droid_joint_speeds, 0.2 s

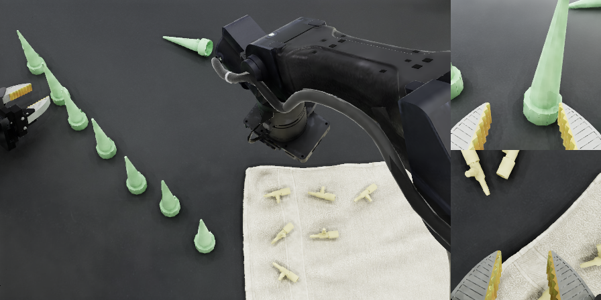R joints 33 117 82 -55 13 72, 345 -102 66, 12 -19 -97, -66 -75 6, 27. L joints 27 136 61 38 61 29, 478 320 33, 72 -64 -29, -65 -76 7, 41. Camera -15 1 716, 48 0 -88, -4 -100 -2

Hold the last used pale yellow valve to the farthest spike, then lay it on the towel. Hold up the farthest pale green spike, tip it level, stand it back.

[-0.05, 0.28, 0.38, -0.16, 0.10, 0.54, 0.68, 0.07, 0.14, 0.48, -0.38, 0.00, 0.05, 0.53]
